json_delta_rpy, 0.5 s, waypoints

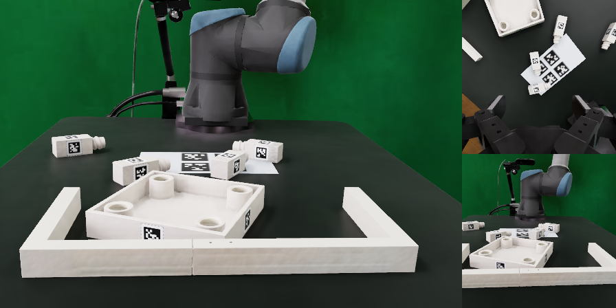R 331 3 319, -3 2 -100, -66 -75 0, 85. Camera 1080 -62 239, -96 9 -27, 8 100 4

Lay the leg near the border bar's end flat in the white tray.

{"arm": {"position": {"x": -10.1, "y": 10.3, "z": -34.0}, "rotation": {"roll": -0.2, "pitch": 3.6, "yaw": 14.6}, "grip": 0.65}}
